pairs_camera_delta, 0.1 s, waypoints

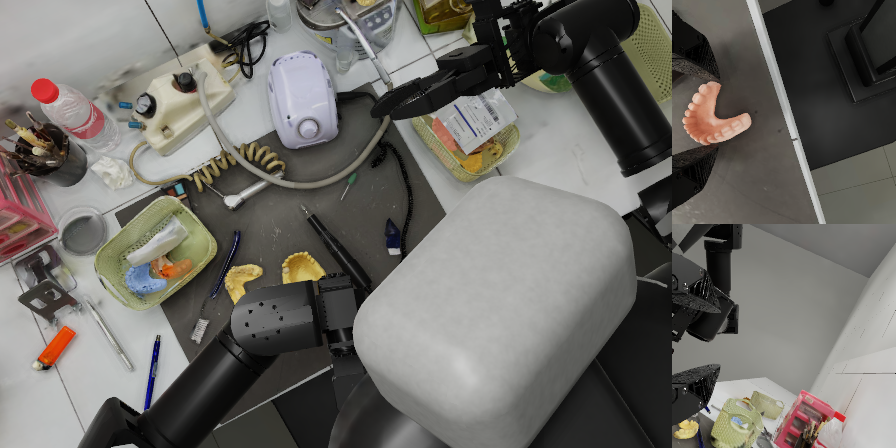R 66 -147 850, -84 47 -26, -39 -20 90, 53. L 4 146 1041, 0 16 99, -99 15 -3, 63. Camera 1064, 0 -16 -99

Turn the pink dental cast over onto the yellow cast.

R: position x=-2 y=+2 z=+2 rotation rx=+0.1 ry=+0.0 rz=+0.0 | L: position x=-1 y=-9 z=-36 rotation rx=+4.7 ry=+8.0 rz=-6.6 grip=-15
